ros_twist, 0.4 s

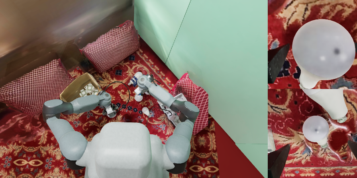R 486 -136 108, 14 -15 -98, 72 69 -1, 88. L 282 155 37, -18 -9 -98, -45 89 0, 92. Camera 53 -20 1524, 29 0 -96, 4 -100 1

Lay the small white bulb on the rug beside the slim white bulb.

right_twist: {linear: {x: -0.003, y: 0.000, z: -0.020}, angular: {x: 0.00, y: 0.00, z: 0.00}}
right_gripper: {position: 0.083}
left_twist: {linear: {x: 0.004, y: 0.002, z: 0.026}, angular: {x: -0.01, y: 0.00, z: 0.01}}
left_gripper: {position: 0.093}
